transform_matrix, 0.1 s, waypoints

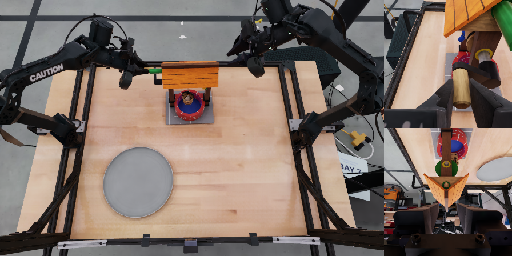R 168 -135 314, -2 77 -64, -100 -3 0, 32. L 201 145 211, 2 -87 -50, -100 -2 0, 15. Camera -304 6 933, 36 -2 -93, -2 -100 2
right matrix: 0.018 -1.000 -0.025 0.168 -0.643 -0.031 0.765 -0.135 -0.766 0.002 -0.643 0.314; gripper: 0.032
left matrix: 0.011 -1.000 0.020 0.201 -0.499 -0.023 -0.867 0.145 0.867 -0.001 -0.499 0.211; gripper: 0.015

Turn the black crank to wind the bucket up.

right matrix: 0.011 -1.000 -0.021 0.168 -0.644 -0.024 0.765 -0.136 -0.765 0.005 -0.644 0.313
left matrix: 0.007 -1.000 0.024 0.202 -0.501 -0.024 -0.865 0.145 0.866 -0.006 -0.501 0.210; gripper: 0.000
